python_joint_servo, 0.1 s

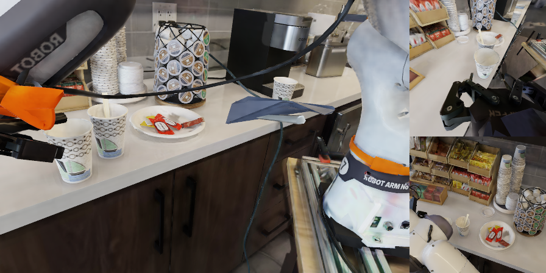R joints 40 50 -13 -71 -33 86 -47, 607 158 107, -10 -82 -56, -99 11 1, 88. Camera 266 513 369, 13 -88 -46, -98 -20 9
arm.servo_j([0.690, 0.880, -0.218, -1.243, -0.574, 1.501, -0.823])
arm.gripper.move(0.088)

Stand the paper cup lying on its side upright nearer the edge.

arm.servo_j([0.690, 0.876, -0.218, -1.250, -0.575, 1.506, -0.821])
